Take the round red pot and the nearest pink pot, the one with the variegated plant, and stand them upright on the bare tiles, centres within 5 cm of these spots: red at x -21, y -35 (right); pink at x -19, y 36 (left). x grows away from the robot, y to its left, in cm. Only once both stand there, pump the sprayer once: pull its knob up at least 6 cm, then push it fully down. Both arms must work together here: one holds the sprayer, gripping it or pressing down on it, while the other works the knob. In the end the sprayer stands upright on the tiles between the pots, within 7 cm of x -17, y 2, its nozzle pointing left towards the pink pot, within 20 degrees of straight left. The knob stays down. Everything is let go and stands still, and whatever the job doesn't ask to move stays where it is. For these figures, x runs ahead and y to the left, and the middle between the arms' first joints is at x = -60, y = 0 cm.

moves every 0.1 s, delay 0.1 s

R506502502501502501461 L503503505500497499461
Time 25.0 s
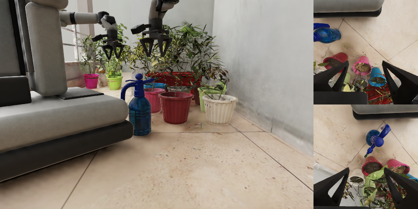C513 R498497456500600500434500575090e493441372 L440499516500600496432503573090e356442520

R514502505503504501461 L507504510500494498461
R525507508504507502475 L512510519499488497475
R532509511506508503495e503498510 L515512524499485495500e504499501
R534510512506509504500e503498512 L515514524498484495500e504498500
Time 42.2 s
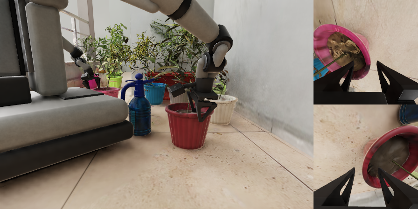C513 R535544407493597525482474595060e484448356 L396546558526597498403526497060e340440513

R489458487503493495491 L491448489502507501505
R480467492504488492491 L500450478503511502505
R477480500504487493494 L511464471502513501500
R483486505504489493500 L514478470501513501500
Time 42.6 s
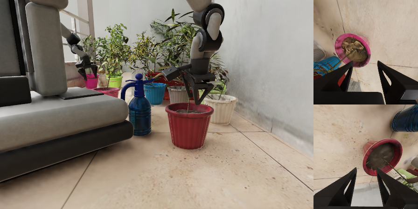C513 R526532402496596528468473591050e485424357 L396527551524597498403524509064e338423511

R488489509505490493500 L514484472502513502500
R490492507504493496500 L509491480501508502500
R490494506504494496500 L508490483502508502500
R487493508505492495500 L511489478502511502500
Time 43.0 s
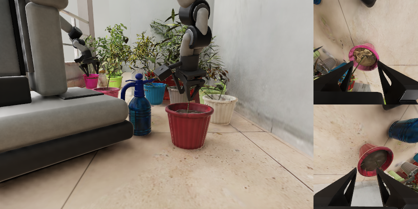C513 R523529404502595533457471585050e483416359 L401523543522597497405522522064e338417509

R483492509505491495500 L518486469502514502500
R491493507504494497500 L510492481502509501500
R494495505503496498500 L511493482501508501500
R493496505503496498500e495498495 L514493477501510502500
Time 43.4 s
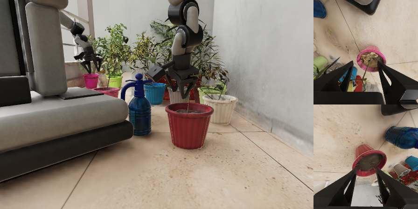C513 R519528406503593536448471580050e481412359 L407519534520598496408520535064e338415508

R491495506503495498500e494498495 L521489469502514502500
R496495509504497498500 L515492479501510501500
R497496509503498500500 L515494481501509501500
R499497506 L518495476502511502500
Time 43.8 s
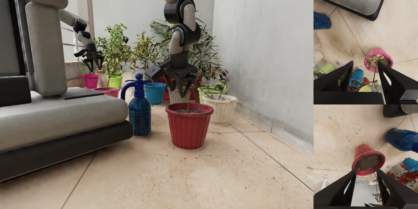C513 R517527405505593537444472578050e480411358 L413516526516599496413516547064e338417508

R498498505 L525493468501514501500
R497499504 L517495478500509500500
R497499504 L517496481500508500500
R498499503 L521496476501510501500
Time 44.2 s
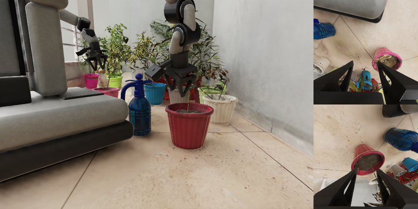C513 R517527406504593538444471578050e480412358 L420514518513599497419513558064e339423511

R499499503 L529495467500513500500
Re497503495 L519496477499509500500
Re497504494 L519497480500509500500e515512506
L522497477502511501500e521515508
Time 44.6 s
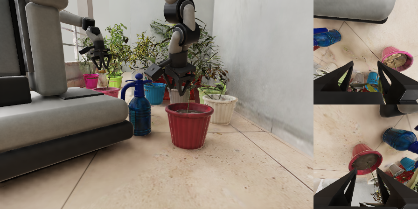C513 R516526408503592540443469576050e479412357 L428513506511599493427513567064e343432515

R502501498 L532493477503513499500
R501501497 L524494487502508498500
R501501498 L519499483500508501500
L521500479501510502500
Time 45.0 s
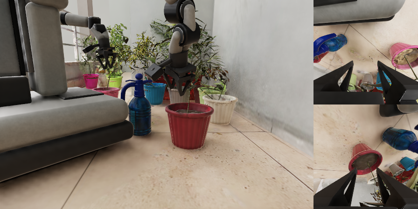C513 R517526408503592540443469576050e479412357 L437512500509599496436509577064e351439518

L528498470500513500500e534520507
L518498479500509500500e524507504
L519497485502508500500
L524498482503510501500
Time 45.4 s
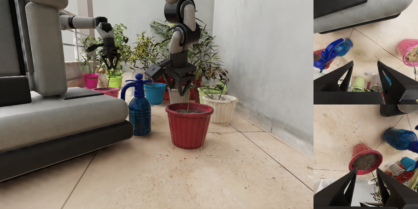C513 R517526407503592539443469576050e479413357 L445511492508600497446507584064e362446520

L527499471500513501500
L519498479500509500500e528500501
L519498482501508500500e529494500
L524497480502509501500
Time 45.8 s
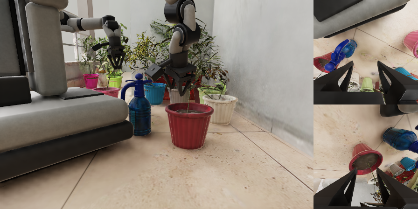C513 R517526407503592539443469576050e479413357 L453511482504600496458506591064e374449520

L530496474501512500500
Re497503496 L518498479500509500500
Re497503495 L517499481500508501500e530488495
R501498503 L521500479501510502500e538483492
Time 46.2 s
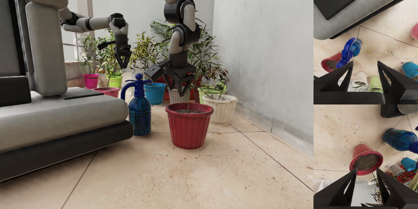C513 R516527406502592538444469577050e479413356 L461511475503600497468503595064e388449518

R501498503 L530495473501512500500
L521494479500509499500
L515498482501508501500e527489489
L515501484502508502500e529485487
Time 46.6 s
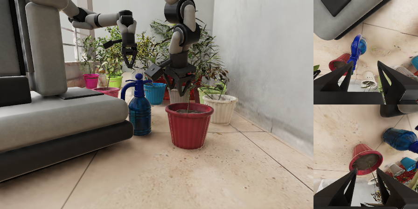C513 R517526407503592539443469576050e479413356 L470510468501600499480501598064e400445514

L519497481500508500500
L516496481499508500500
L511499486500506501500
L507499493500503500500e511489493
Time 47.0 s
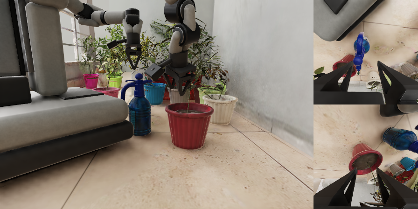C513 R517526408503592539443469576050e478413356 L476510461500600500489500599064e409442510

L505499493500503500500e509487494
L506500495
L507500494500503500500
L505500494500504500500
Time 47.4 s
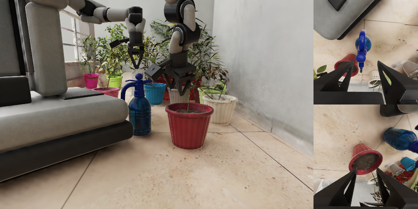C513 R516526407503592539443469576050e478413356 L479509459500600500492500600064e413440508

L504501495500503500500
L504500495
L505500495500503500500e508493493
L503501497e507492494
